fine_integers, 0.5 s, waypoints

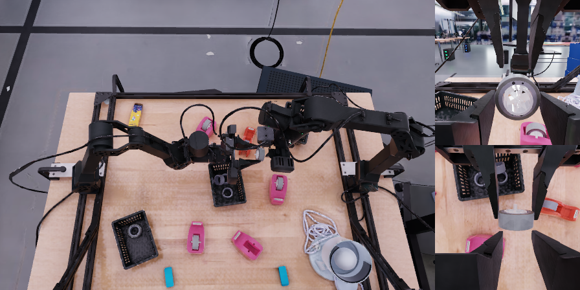R 49 -118 214, 0 30 -96, 100 0 0, 25. L 50 -86 178, -2 -100 0, -100 2 0, 42. Camera -302 61 1060, 40 -3 -92, -1 -100 3
4941,-11797,21354,-20555,-20644,-3140,2521,5036,-8557,17778,11978,-12135,11942,4151

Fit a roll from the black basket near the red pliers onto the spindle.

5022,-10781,21621,-21168,-21165,-2152,2899,5063,-8554,17780,11977,-12134,11946,0
